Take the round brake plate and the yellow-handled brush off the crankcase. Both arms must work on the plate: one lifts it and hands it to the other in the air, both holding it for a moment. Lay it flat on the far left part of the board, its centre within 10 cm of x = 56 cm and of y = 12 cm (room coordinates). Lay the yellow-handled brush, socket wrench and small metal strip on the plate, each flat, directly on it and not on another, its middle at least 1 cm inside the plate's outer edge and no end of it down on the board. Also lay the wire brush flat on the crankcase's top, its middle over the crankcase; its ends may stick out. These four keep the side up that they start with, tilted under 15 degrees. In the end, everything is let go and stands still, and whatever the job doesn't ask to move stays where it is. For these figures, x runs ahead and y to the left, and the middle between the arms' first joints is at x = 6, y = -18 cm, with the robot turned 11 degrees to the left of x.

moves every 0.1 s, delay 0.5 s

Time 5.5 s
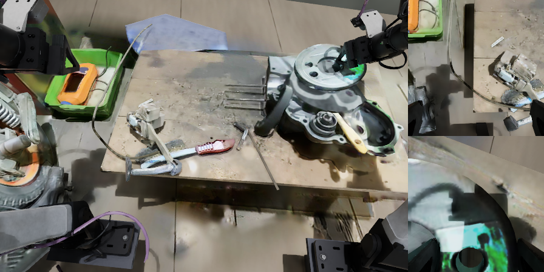C561 R598626377486586550597501526066 L422581335506589545599498489090

R500463495
R497450498
R496449502504501501490
R484447505506500502490
R472451503505500502490
R468457501504500503490
R460463502504500503490
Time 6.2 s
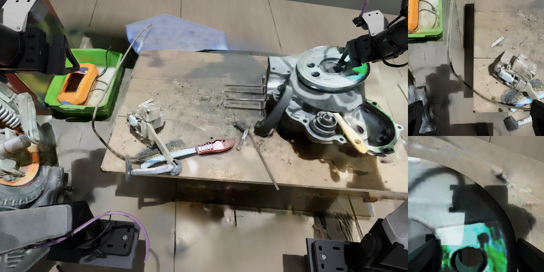C561 R599623374488590542597501524066 L422581335506589545599498489090

R458470503505501504490
R456474504505502503490
R466473505506502503490
R466473506507503503490
R465472507508503503490
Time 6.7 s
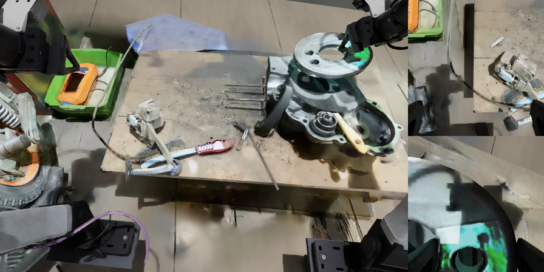C561 R591612375488590543596500528065 L422581335506589545599498489090

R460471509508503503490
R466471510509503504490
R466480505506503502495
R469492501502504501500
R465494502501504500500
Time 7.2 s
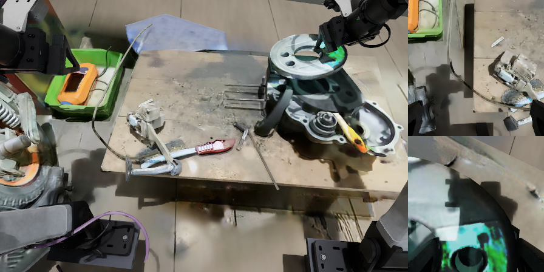C561 R576612375486591539595501531065 L422581335506589545599498489090

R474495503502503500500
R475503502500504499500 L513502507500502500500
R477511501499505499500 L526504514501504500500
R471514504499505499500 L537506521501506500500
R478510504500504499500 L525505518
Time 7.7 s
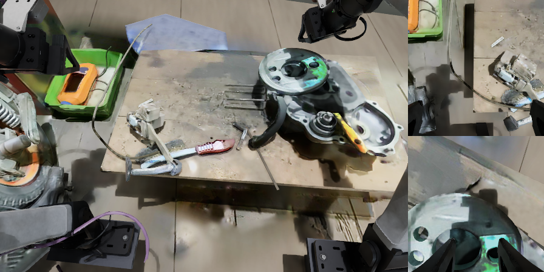C561 R558606378482587546594502533036 L422581335506589545599498489090

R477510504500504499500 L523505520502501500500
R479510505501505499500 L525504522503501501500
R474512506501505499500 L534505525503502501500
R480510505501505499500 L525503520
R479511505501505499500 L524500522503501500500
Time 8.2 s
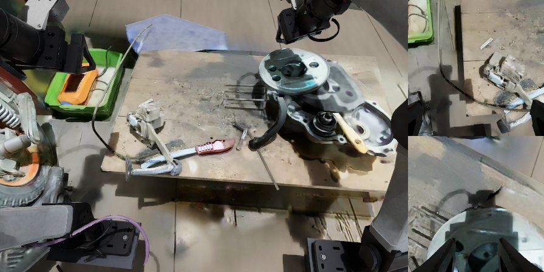C561 R544608378480587545593503536036 L433583338511590543598497480090

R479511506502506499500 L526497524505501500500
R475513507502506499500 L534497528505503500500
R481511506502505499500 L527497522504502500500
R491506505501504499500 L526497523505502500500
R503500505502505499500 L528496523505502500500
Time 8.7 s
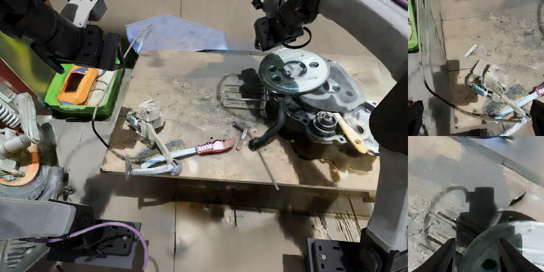C561 R533613378480588544593503536036 L443587343512590541597498476090

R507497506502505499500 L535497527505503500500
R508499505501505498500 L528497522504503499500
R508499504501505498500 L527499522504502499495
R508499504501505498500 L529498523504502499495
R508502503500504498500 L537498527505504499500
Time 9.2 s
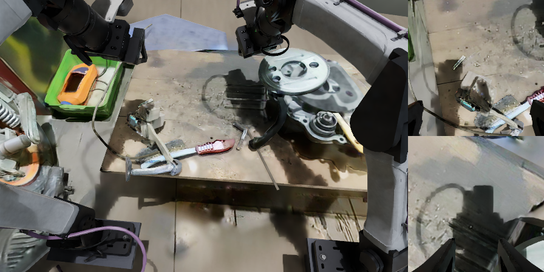C561 R524617378480587544593503536036 L454589350514590542595499470089

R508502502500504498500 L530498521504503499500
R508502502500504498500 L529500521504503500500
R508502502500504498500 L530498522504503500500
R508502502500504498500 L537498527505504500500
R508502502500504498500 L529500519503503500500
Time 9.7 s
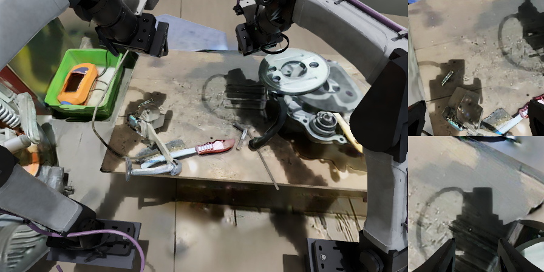C561 R524616379480587546594503535036 L468591357517589542593499464085

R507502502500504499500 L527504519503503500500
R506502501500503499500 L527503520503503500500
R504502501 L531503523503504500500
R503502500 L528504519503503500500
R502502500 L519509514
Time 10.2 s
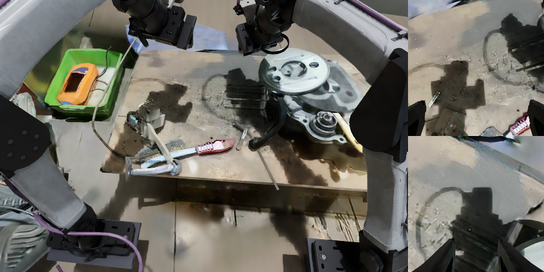C561 R525616379481587546594502534036 L481593365520588542590500457085

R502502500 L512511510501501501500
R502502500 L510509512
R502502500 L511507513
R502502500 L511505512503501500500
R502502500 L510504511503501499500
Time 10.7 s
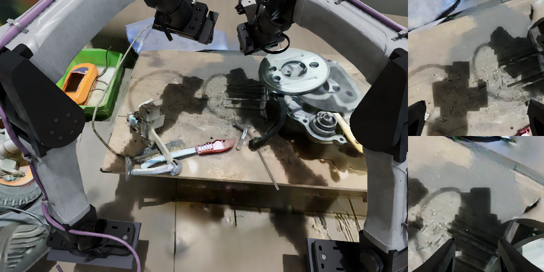C561 R526616380483587547595501532036 L490596371522588542588500453085

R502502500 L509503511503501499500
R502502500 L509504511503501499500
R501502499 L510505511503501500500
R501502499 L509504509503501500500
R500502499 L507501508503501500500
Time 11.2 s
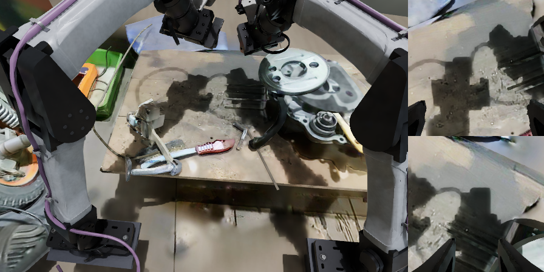C561 R526616380483587547595501532036 L492600372522589541588500453085

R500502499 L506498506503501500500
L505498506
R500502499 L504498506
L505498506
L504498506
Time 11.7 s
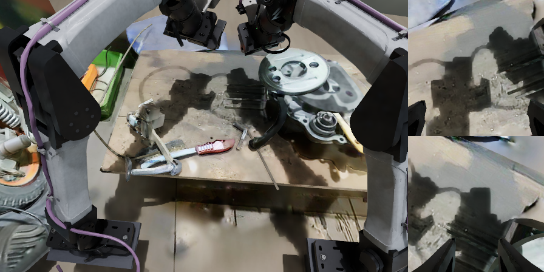C561 R526616380483587547595501532036 L494603374522588541588500453085

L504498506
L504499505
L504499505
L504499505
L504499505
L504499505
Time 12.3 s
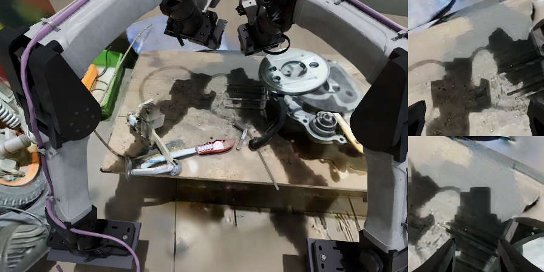C561 R526616379484587546595501532036 L494602374522588541588500453085

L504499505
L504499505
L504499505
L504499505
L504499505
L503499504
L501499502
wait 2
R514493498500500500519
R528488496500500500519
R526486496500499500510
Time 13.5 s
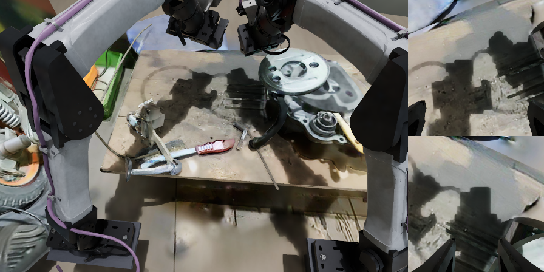C561 R526616380484587546595501532036 L495602375523588543588501452085

R530478496502498501518
R530475493503495501518
R533478489502494501510
R536481490502492502507
R539483491503492502507
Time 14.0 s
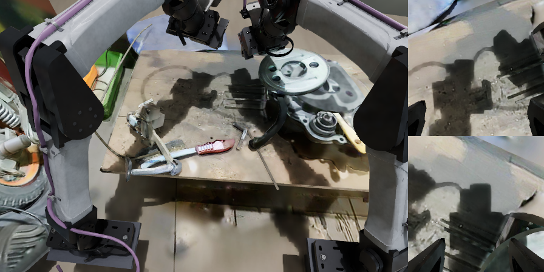C561 R533618379486588545596501529054 L495602376522588543588501452085

R538486491502491502500
R523487493503491501500
R522487494503490502506
R524488492503490501506
R526488491502490502500
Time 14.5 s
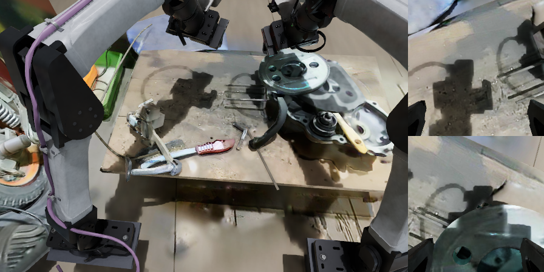C561 R549613376486588545596501530077 L495602376522587543588501452085

R526487492503491502500
R519492494503492502505
R510497494502491501505
R505499497502492501500
R503498499502493502500
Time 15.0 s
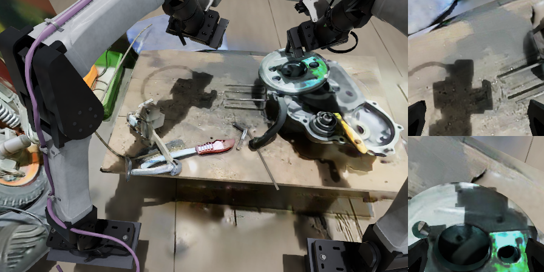C561 R563613374483588544594501534083 L495602376522587543588501452085

R503498500502494502500
R504498500502495502500
R504499500502495502500
R503500499502495502500
R502500499501495502500
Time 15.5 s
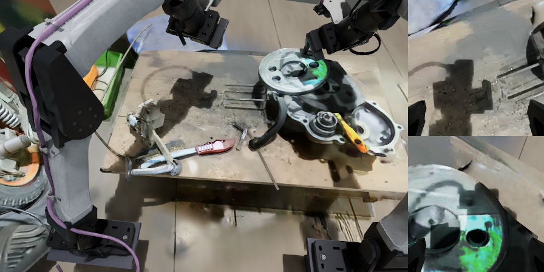C561 R571613372481588543592501538087 L495602376522587543588501452085

R499498500501495502500
R497496500502496502500
R495496500502496502500
R495496500501496502500
R496496500501496502500
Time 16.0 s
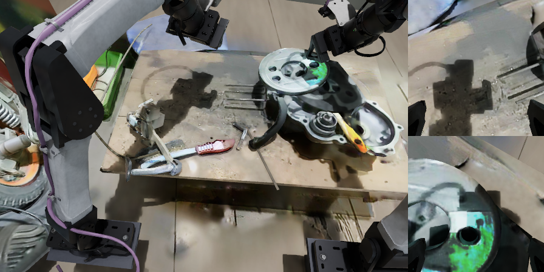C561 R574615372480588543592501540087 L495602376522587543588501452085

R496495500501497502500
R496495500501497502500
R496495500501497502500
R496495500501497502500
R496495500501497502500
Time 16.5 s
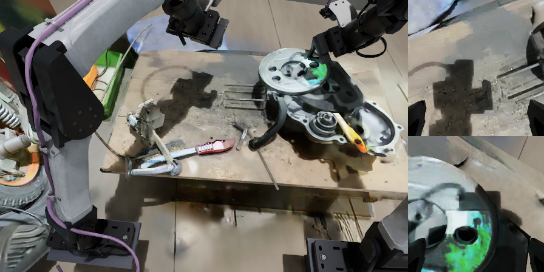C561 R575615372480588544591501541087 L495602376522587543588501452085

R496495500501497502500
R497496500501497501500
R498496500
R499496500
R499496500
R499496500
R499496500
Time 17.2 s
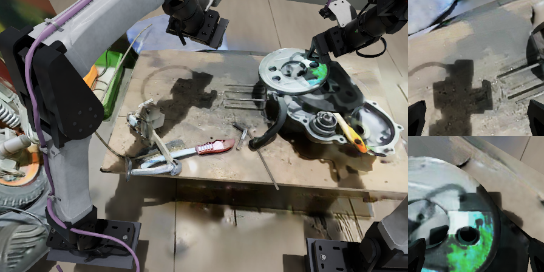C561 R574615372478587543591502542087 L495602376522587543588501452085

R500496500
R500497500
R500497500
R500497500
R500497500
R500497500
R500497500
R500497500
R500498500
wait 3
R499509502
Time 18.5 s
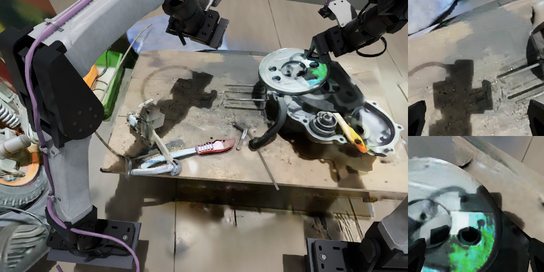C561 R574615372477587543590502543087 L495602376522587543588501452085

R497520504
R496528506
R496535507
R496533509
R495533511
R494536509
R493537507497501500500
R494532504497501500500
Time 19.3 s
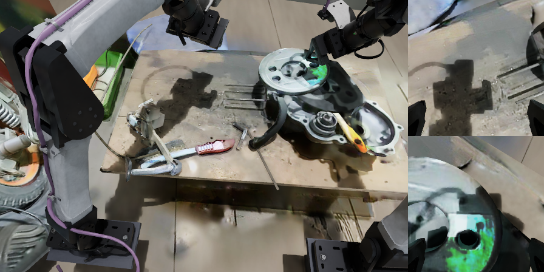C561 R574617373477587545590501544087 L495602376522587543588501452085

R496526502497502500500
R498522501497502500500
R498522500496502500500
R498522499496502500460
R498522498496502500460
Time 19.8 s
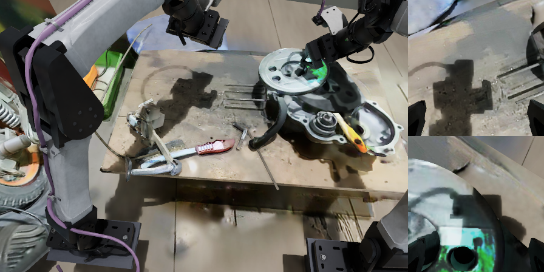C561 R573623377477586546590500544087 L495602376522587543588501452085

R498522498496502500466
R498522498496501500486
R498522498496501500493
R498522498496501500500
R498522498496501500500
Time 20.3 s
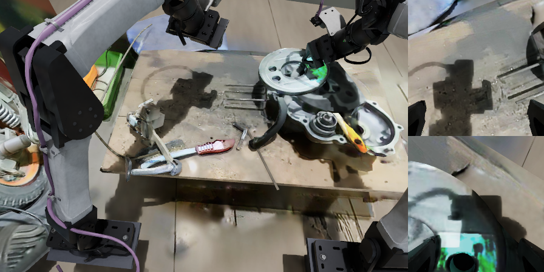C561 R572623377477585547590500544049 L495602376522587543588501452085

R498522498496501500500
R498511498495501500500
R497498499496501500500
R497485499496501500500
R497474499497501500500
R497467500
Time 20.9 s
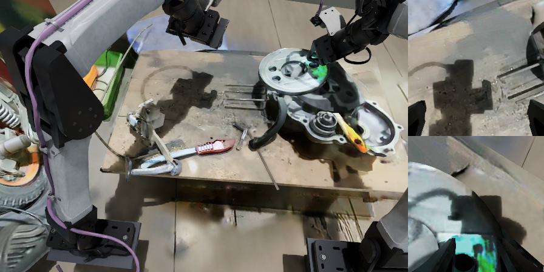C561 R572623377477585547590500544035 L495602376522587543588501452085

R498468498497501499500
R498482496496501499500
R499496494495501499500
R500506493494501499500
R501507495495501499500
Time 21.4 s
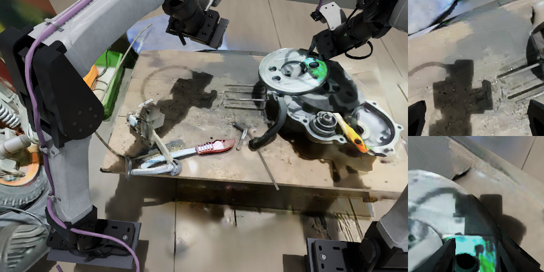C561 R572617379477585547590501544035 L495602376522587543588501452085

R501504497497501499500
hold
hold
hold
R499500496497510500500
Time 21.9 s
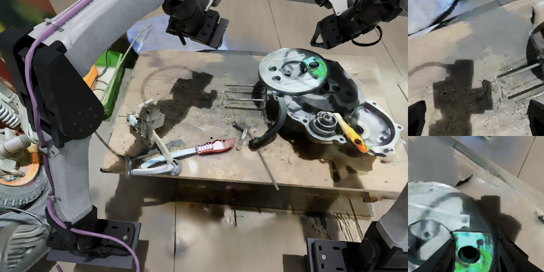C561 R571612378476586545590502544035 L495602376522587543588501452085

R497500492496518500500
R496500488495525501508
R496498485495528501508
R499492485497530501509
R501486486499532501505
R502487484498532501507
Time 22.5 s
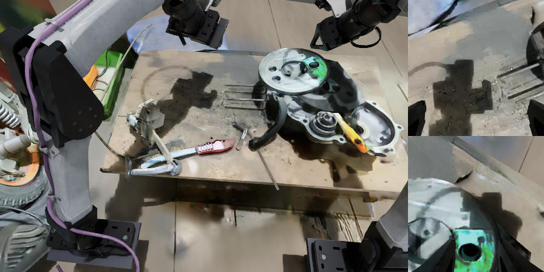C561 R571613377479587544592503538035 L495602376522587543588501452085

R502489483497533501505
R503492481496533501507
R503491481496533501505
R503489481497533500507
R503487483498533500500
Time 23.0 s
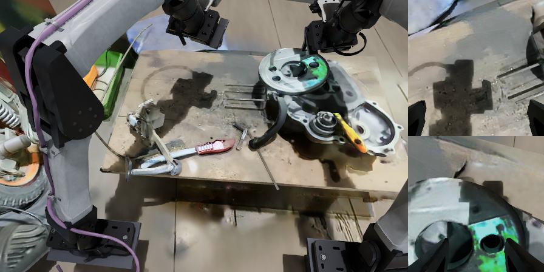C561 R566614373492590542600506507049 L495602376522587543588501452085

R502487484498533500507
R503490484497533500500
R503495483496533499507
R503501482494532499500
R503504481493532499507
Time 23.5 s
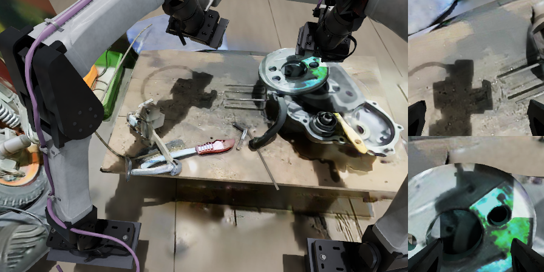C561 R564615367503593536596507474059 L495602376522587543588501452085

R503503480493532499500
R504501480493533498507
R503500479493533498500
R505505481494526497506
R507508483494520497500
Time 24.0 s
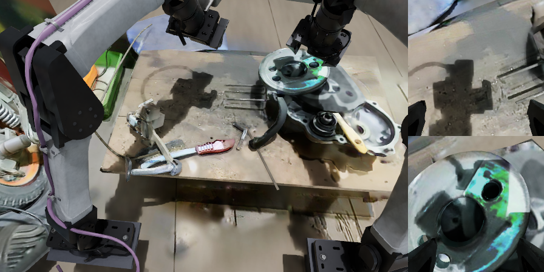C561 R562612363513594530581508441069 L495602376522587543588501452085

R509510486495514496500
R509512489495511496500
R508513491496509496500
R508515490495508496500
R508514491495507496500
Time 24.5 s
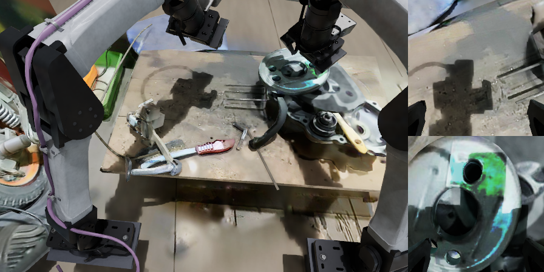C561 R559612359519596520556506417079 L495602376522587543588501452085

R507510493496505496500
R507508494497503496500
R507507494497502496500
R507506494497501496500
R507505495497501496500
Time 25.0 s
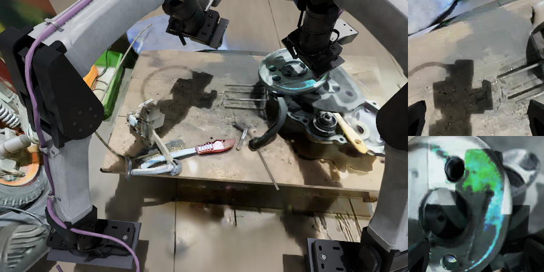C561 R560615357520597515545504411080 L495602376522587543588501452085

R506504495497501496500
R506504495497501496500
R506504495497501496500
R506504495497500496500
R506504495497500496500
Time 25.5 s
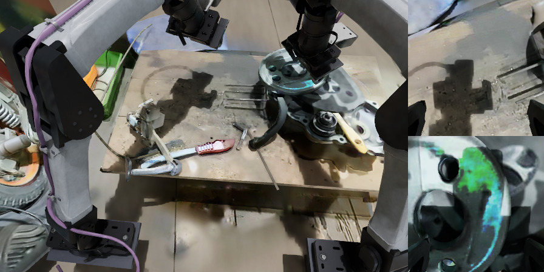C561 R560616357521597514543504410080 L495602376522587543588501452085

R506504495498500496500
R506503495498500496500
R506503495498500497500
R505502496498500497500
R505502496498500497500
R505502496498500497500
R505502496498500497500
R505502496498500497500
R505502496498500497500
R504502496
R502502497
R502502498
R501502498
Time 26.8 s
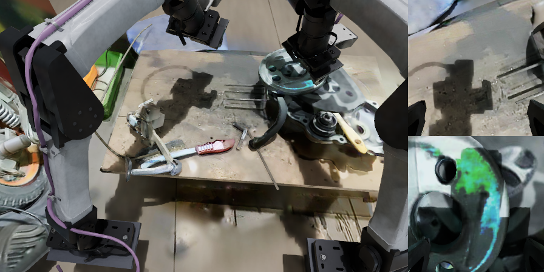C561 R560616356522597513543503410080 L495602376522587543588501452085

R501502498
R501502498
R502513497
R503523496
R502520498
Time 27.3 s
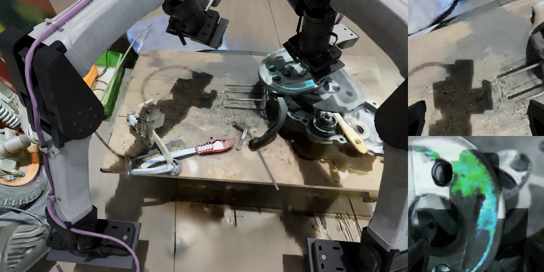C561 R561616356523596512542501409080 L495602376522587543588501452085

R501512504504500501500
R501505509507500502500
R501503507506500502500
R502500508506500502500
R501503507505500502500
R501505506504500502500
R501506505503500501500
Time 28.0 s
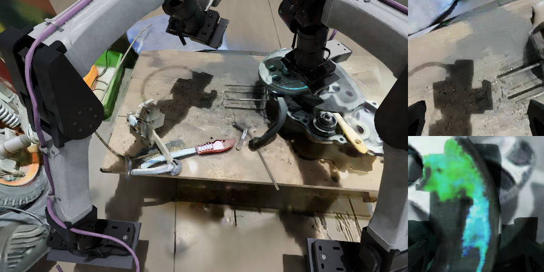C561 R562627353526596506542494410080 L495602376522587543588501452085

R502508505
R502511504
R502514503
R503515503
R503515503
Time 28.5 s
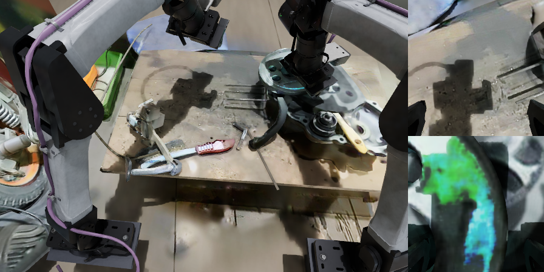C561 R562628354525596510542498409080 L495602376522587543588501452085

R503515502
R503515501
R503514500
R503514500498500501460
R503514500498500501460
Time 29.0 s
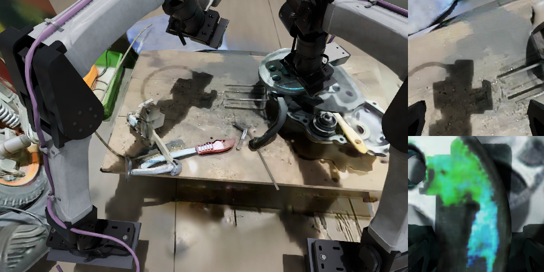C561 R562628354525596512542500409080 L495602376522587543588501452085

R502514500498500501468
R499515499497499502477
R500515498497499502477
R500515498497499502477
R500515498497499502490
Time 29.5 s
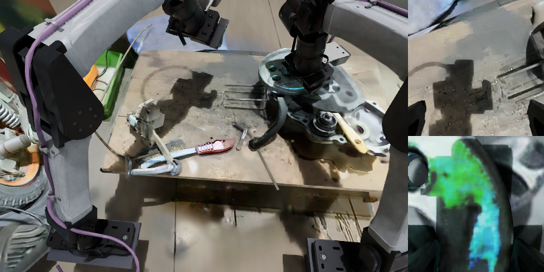C561 R563628355526596514542502409054 L495602376522587543588501452085

R500515498497499502490
R500515497497499502490
R500515497497499502490
R500515497497499502490
R500515498497499502490
R500515498496499502490
R500515498496499502490
R500507498497499502490
R499499500497500502490
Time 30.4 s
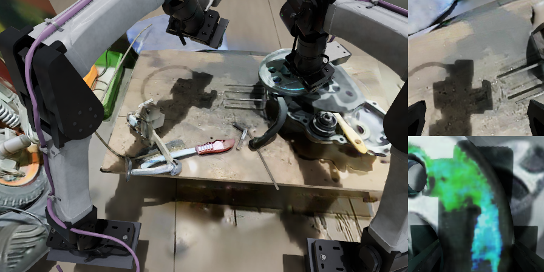C561 R563628355526596514542502409054 L495602376522587543588501452085

R499491501497500502490
R499484501497500502490
R499478501
R499471502
R499466503
R499460504503499502490
R499464506506499502490
R500470507507500502490
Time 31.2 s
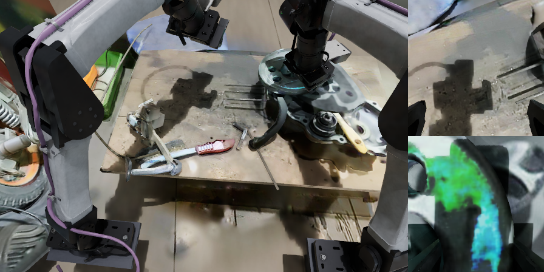C561 R563627355526596510542498409054 L495602376522587543588501452085

R500477507507500502490
R500478508508500503490
R499478511509500503490
R499478512509500503490
R499478512509500503490
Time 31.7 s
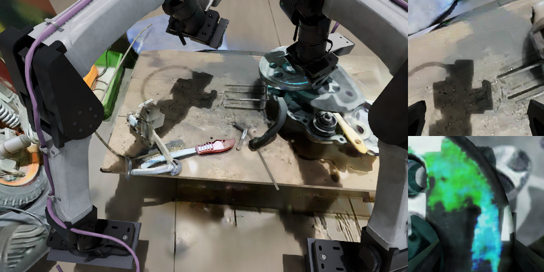C561 R562622354526596505543493410054 L495602376522587543588501452085

R499478512509500503490
R495466516509492503490
R492454519509484503490
R488458522509477504490
R487471520506474503490
R485486517502472502490
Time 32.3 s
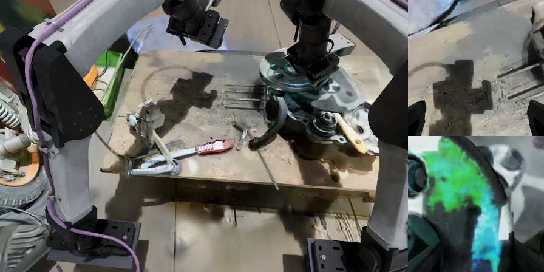C561 R563622353526596503543492410054 L495602376522587543588501452085

R482492518502471501490
R478491521504470502490
R475488523506469503490
R469485525508469505490
R466486524508469506490
